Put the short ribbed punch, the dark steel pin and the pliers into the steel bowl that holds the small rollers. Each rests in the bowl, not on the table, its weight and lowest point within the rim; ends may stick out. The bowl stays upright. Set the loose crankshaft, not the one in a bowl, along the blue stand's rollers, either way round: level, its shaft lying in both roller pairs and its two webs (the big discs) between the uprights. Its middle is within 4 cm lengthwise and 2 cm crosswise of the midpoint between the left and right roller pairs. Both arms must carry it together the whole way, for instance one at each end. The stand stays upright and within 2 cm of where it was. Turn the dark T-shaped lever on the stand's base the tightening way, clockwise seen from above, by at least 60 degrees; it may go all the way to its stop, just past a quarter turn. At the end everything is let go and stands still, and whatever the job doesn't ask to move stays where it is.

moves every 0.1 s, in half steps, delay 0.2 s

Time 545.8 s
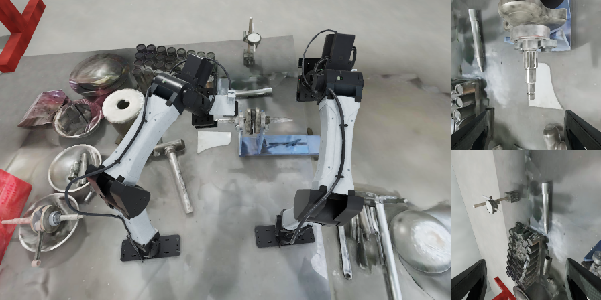C562 R548633384490566575501575434067 L485653364534586539501541409065

R481584443454496507500
R481584443454496507500
R481584443454496507500
R481584443454496507500
R481584443454496507500
R483584443454496507500
R485580446454496507500
R486570450458496505500
R485564454462496504500
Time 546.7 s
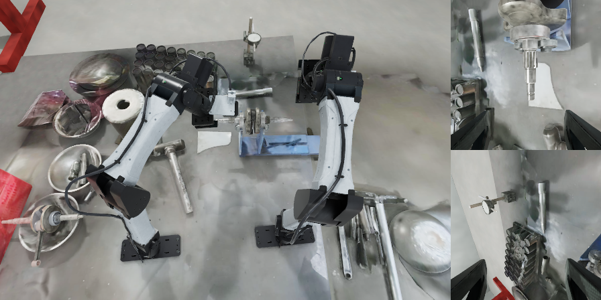C562 R548636382490569572501572431067 L485653364534586539501541409065

R487560456464496505500
R486560458464496505500
R486560458464496505500
R488560459464496505500
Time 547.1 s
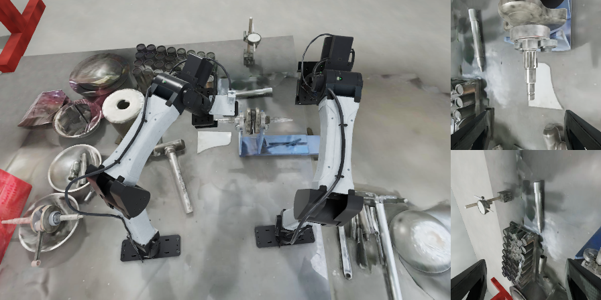C562 R547637382489570571501571430067 L485653364534586539501541409065

R488560459464496505500
R486560458466496505500
R486558458466496505500
R488558459466496505500
R488558459466496505500
R486558458466496505500
R486558458466496505500
R488558459466496505500
R488558459466496505500
R500500500500500500500
hold
R499506496
R496524479485500501500
R496534471479500504500
R494536470479500504500
